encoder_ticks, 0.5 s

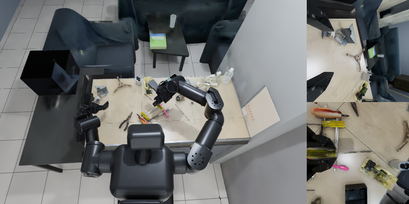R joints -95 -33 95 -90 -118 64 -30, 481 -67 85, 20 19 -96, 69 -72 0, 22. L joints -2 11 17 -134 -29 72 -61, 484 333 114, 78 -23 -59, -28 -96 0, 103. Camera -140 -28 1260, 47 -1 -88, 2 -100 2
971,1673,3129,1028,703,2781,1710,22,2020,2171,2239,519,1720,2862,1356,103

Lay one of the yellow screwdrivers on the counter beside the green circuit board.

982,1824,3135,1192,661,2738,1672,0,2020,2171,2239,519,1720,2862,1356,103
